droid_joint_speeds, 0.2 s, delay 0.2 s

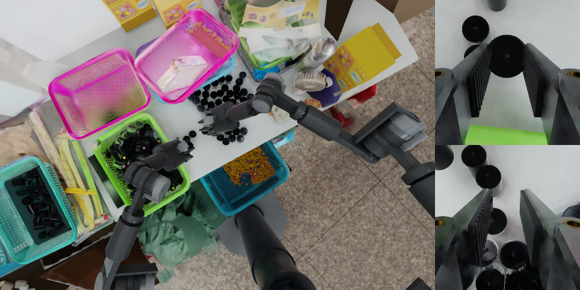R joints -32 84 40 -51 64 68 -41, 637 -18 90, 19 50 -85, 94 -35 0, 22. L joints -138 -90 147 -71 -48 80 27, 592 66 88, 7 -36 -93, -98 -17 0, 25. Camera 513 -21 975, 4 -1 -100, -47 -88 0

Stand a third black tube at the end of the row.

[-0.03, -0.02, -0.01, -0.04, -0.01, -0.02, 0.02, 0.43, 0.00, 0.00, 0.00, 0.00, 0.00, 0.00, 0.00, 0.71]
